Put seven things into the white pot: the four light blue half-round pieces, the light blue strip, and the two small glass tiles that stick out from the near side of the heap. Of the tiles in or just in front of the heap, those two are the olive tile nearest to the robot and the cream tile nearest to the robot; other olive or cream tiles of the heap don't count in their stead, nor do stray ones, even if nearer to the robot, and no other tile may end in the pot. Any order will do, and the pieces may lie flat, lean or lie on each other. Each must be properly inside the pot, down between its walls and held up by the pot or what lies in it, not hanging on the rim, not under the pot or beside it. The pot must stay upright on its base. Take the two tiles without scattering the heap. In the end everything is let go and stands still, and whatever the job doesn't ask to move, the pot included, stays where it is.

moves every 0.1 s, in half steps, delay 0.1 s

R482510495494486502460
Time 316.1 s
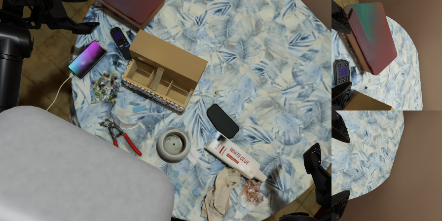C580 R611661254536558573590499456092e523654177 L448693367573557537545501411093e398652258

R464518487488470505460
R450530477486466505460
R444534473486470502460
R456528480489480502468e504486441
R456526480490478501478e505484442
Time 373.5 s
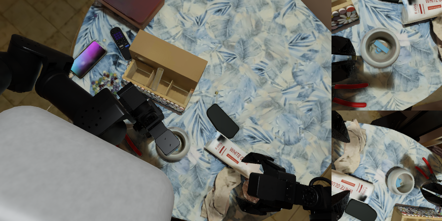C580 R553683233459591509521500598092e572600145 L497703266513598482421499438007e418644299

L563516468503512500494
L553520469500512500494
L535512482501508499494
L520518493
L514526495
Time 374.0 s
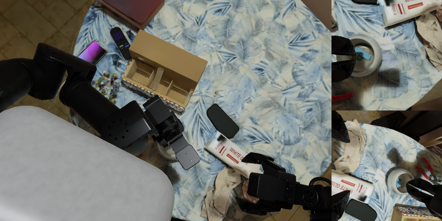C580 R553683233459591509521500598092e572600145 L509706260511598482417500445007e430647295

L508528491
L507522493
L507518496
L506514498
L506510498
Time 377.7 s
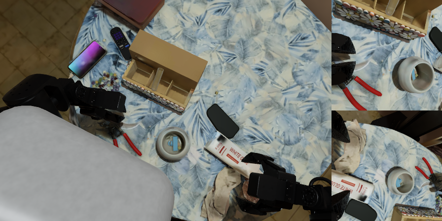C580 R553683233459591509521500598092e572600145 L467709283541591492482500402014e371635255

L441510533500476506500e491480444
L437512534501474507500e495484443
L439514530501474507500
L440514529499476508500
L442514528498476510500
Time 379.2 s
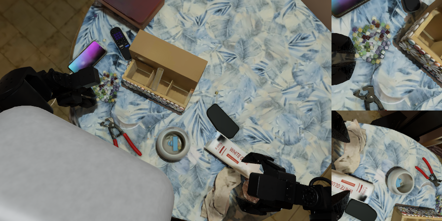C580 R553683233459591509521500598092e572600145 L441718298527596507524500403014e372634240

L496512504499494501500
L497508503
L496504501
hold
hold
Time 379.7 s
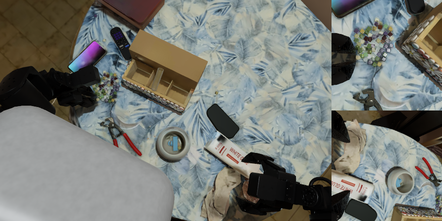C580 R553683233459591509521500598092e572600145 L440719299526596507527500404014e373635239

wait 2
L500514500499496501500
L500522500
L504522499500496500500
L504518499
L506514498
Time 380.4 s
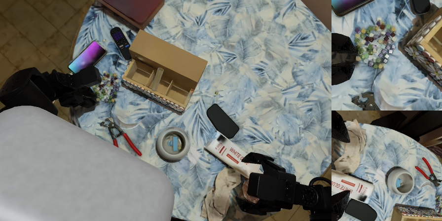C580 R553683233459591509521500598092e572600145 L439723299525597508530500405014e375636238

L503512497
L503512497
L507510499e498504515
L511506504e499506523
L508502503499500501487
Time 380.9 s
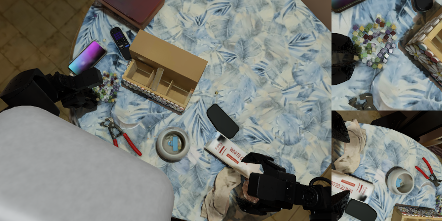C580 R553683233459591509521500598092e572600145 L440726299525596508530500405014e375636238

L504502499499500501487
L502502496500500500491
L502502496500500500493
L499502496500500500493
L500502497499500501493
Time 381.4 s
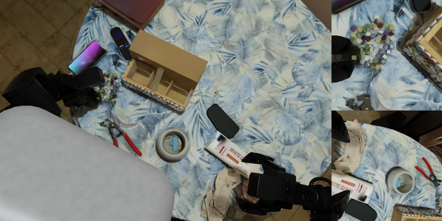C580 R553683233459591509521500598092e572600145 L441726300525597508530501405008e376637240

L499502496
L502502496
L502502496
L500502494
L499502496
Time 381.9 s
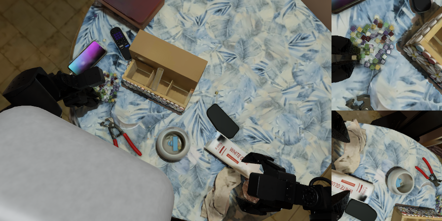C580 R553683233459591509521500598092e572600145 L441726300524597508531501405008e375637242

L499502496
L502480496499508499494
L502456496499516499494
L520434493500528500494
L536426487501536501494
L558442475503536500494
L566462469501534499493
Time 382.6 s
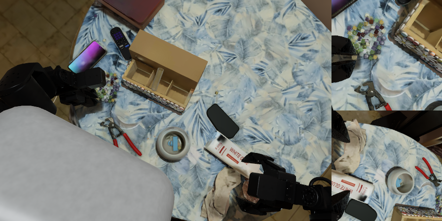C580 R553683233459591509521500598092e572600145 L445714296524597502512499401008e370634253

L560478468499528499494e521518554
L558482472501528499494e531524550
L566488463500528500494
L557490468500526500494
L560488471501528499494e546524552
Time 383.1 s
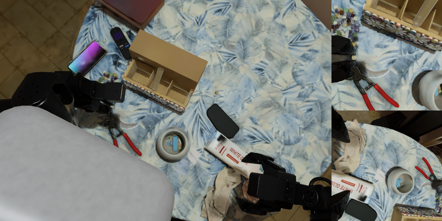C580 R553683233459591509521500598092e572600145 L459709288523597496487499401008e376638270

L561488467500530500494e557528549
L559492467500526500494
L560490471501526499494
L561488467500530500494
L556488472500526500494e555526508
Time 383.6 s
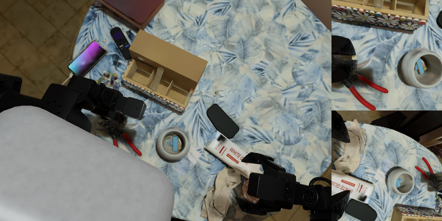C580 R553683233459591509521500598092e572600145 L473707280521597491464499407008e388644281

L558490472501526499494e552530486
L560492465500526500494
L558490472501524499494
L561488473501526499494e556522491
L563486468501530501494e560522487
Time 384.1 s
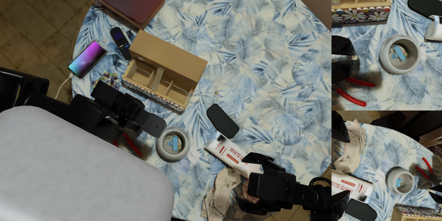C580 R553683233459591509521500598092e572600145 L486705272518597487443499418008e403649284

L557488474500524500494
L561490475501524499494
L563492468501528499494
L558490472503526497494
L553508469501524499494e557498513
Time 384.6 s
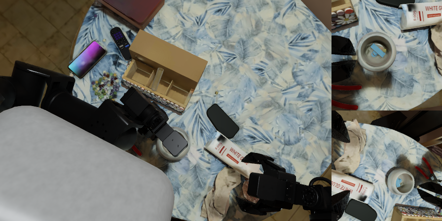C580 R553683233459591509521500598092e572600145 L500703265514598483426499433008e417651286

L550522472501524501494e554496513
L547522477503522500494
L529510488501512499494
L515516492
L510524496e512494513
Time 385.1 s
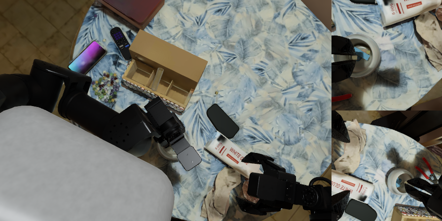C580 R553683233459591509521500598092e572600145 L509707259511598482416499445008e427651287

L507524493e512492516
L507518502
L506514498
L504512496
L506510495
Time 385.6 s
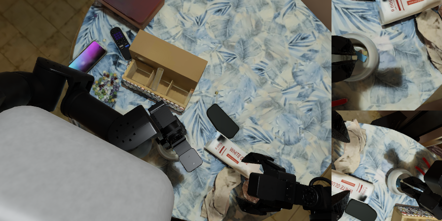C580 R553683233459591509521500598092e572600145 L510713258511598482416499446008e429650288

L504510496e508496509
L506510498e509494510
L505508503
L504502502501500499514
L503498500501500499505
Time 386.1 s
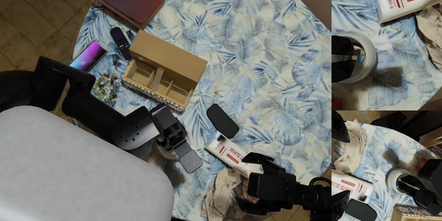C580 R553683233459591509521500598092e572600145 L511716257511598482416499445008e430650289

L503498500
L504498499
L504496499
L503496500
hold
